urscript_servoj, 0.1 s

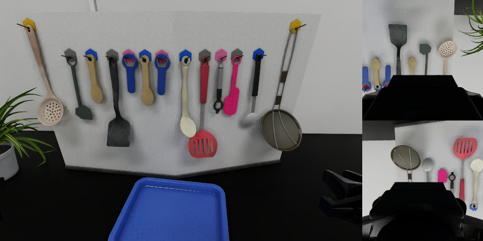R joints -1 34 -36 2 20 -1, 239 -306 312, 98 -6 -20, 7 100 2, 30. L joints 1 34 -37 -4 20 4, 241 299 320, 99 -1 -17, 1 100 0, 38. Camera 1 -12 549, 90 -4 -43, -5 -100 0
servoj([-0.0130, 0.5853, -0.6355, 0.0329, 0.3517, -0.0161]) # right
rq_move(167) # right
servoj([0.0226, 0.5885, -0.6372, -0.0623, 0.3467, 0.0630]) # left
rq_move(143) # left

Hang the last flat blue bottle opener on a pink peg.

halt
